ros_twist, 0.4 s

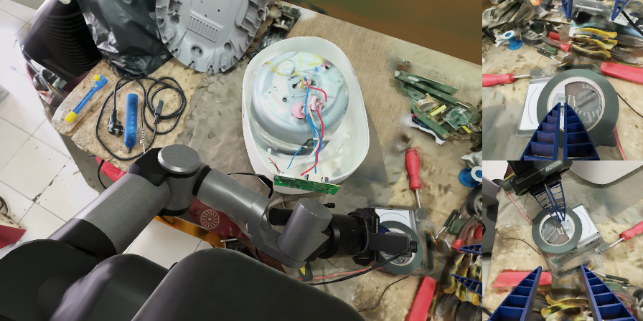R 309 -416 133, 5 57 -82, 100 -9 0, 54. L 318 -292 62, 34 -78 -53, -94 -32 -14, 5. Camera 134 4 769, 30 13 -95, 39 -92 0

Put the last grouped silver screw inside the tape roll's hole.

right_twist: {linear: {x: 0.000, y: 0.000, z: 0.000}, angular: {x: 0.00, y: 0.00, z: 0.00}}
right_gripper: {position: 0.055}
left_twist: {linear: {x: 0.000, y: 0.001, z: -0.002}, angular: {x: 0.01, y: 0.00, z: 0.00}}
left_gripper: {position: 0.017}
